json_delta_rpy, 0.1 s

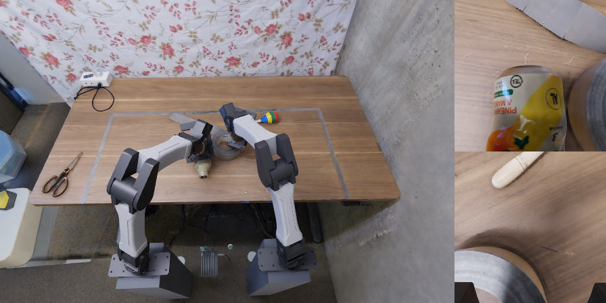R 446 -103 25, 37 -18 -91, -42 -91 1, 31. L 400 48 30, 53 0 -85, 15 -98 10, 62. Camera -139 -34 899, 55 -3 -84, -4 -100 1

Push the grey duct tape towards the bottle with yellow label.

{"right": {"position": {"x": 0.1, "y": -0.8, "z": 0.3}, "grip": 0.80}, "left": {"grip": 1.00}}
